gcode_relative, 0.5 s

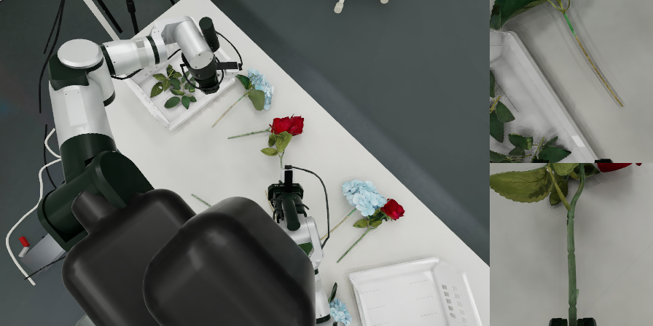R 317 -1 117, 43 46 -78, 73 -68 0, 4. L 373 414 196, 8 -6 -99, -56 -83 0, 24. Camera 153 20 1056, 13 13 -98, 72 -69 0

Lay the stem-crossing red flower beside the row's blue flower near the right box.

T1 G91 G1 X6.1 Y-25.5 Z4.3 A-0.3 B-0.4 C-7.3 S0.0
T2 G91 G1 X0.0 Y0.0 Z0.0 A0.0 B0.0 C0.0 S23.8
